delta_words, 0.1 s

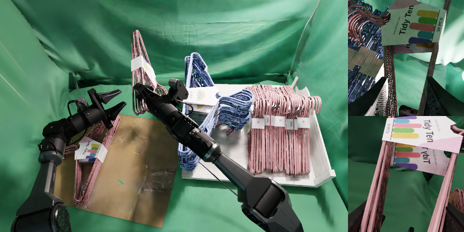R -142 566 457, -60 23 76, 33 94 -2, 67. L -226 578 450, 70 15 69, -15 -93 35, 40. Camera 910, -7 84 54, 100 8 0

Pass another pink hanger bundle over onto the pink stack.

R left 5 up 31 near 7 tipaway 3 ccw 2 tipleft 5 close 41 L right 6 up 18 away 7 tipaway 1 ccw 1 tipright 3 close 1
